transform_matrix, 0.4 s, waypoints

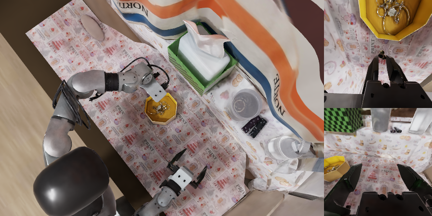R 304 -125 122, 94 21 -28, 21 -98 0, 82. L 334 195 64, 4 2 -100, -99 -10 -4, 16. Camera 214 -62 1072, 11 15 -98, 80 -60 0
right matrix: 0.270 0.215 0.939 0.304 0.059 -0.977 0.207 -0.125 0.961 -0.001 -0.276 0.122; gripper: 0.082
left matrix: 0.102 -0.994 0.038 0.334 -0.995 -0.101 0.016 0.195 -0.012 -0.040 -0.999 0.064; gripper: 0.016

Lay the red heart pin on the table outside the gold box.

left matrix: 0.123 -0.990 0.065 0.336 -0.992 -0.122 0.015 0.214 -0.007 -0.067 -0.998 0.046; gripper: 0.012
